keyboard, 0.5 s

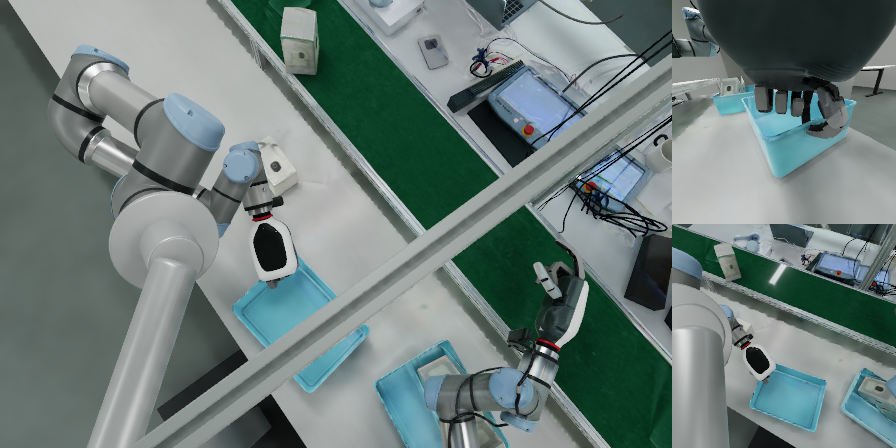R 470 1138 233, -39 -41 82, 62 54 57, 96, tips 39 54 200, 47 167 207, 32 113 125, 3 132 142, -23 143 118. L -183 1426 252, -27 93 -24, 68 0 -73, 2, tips -17 111 182, -19 125 188, -19 114 125, -3 124 104, 16 127 84. Camera 1516, 0 96 27, 100 0 0

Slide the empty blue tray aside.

L> a29 s6 x2
